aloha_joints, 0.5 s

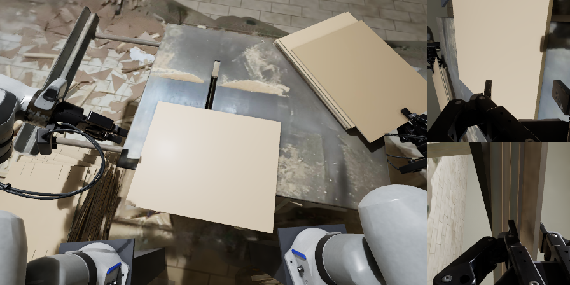R joints -80 51 9 -112 79 94 -71, 409 -682 40, 91 42 0, 0 -1 100, 25. L joints -81 -54 108 -148 6 129 27, 348 233 85, -20 -82 -54, 12 53 -84, 70. Camera 76 2 676, 38 -5 -92, -6 -100 3
[-1.416, -0.943, 1.893, -2.583, 0.105, 2.259, 0.476, 0.80, -1.389, 0.896, 0.149, -1.954, 1.379, 1.635, -1.234, 0.28]

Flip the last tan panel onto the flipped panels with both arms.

[-1.417, -0.947, 1.890, -2.577, 0.099, 2.253, 0.476, 0.80, -1.391, 0.877, 0.150, -1.969, 1.387, 1.634, -1.227, 0.00]
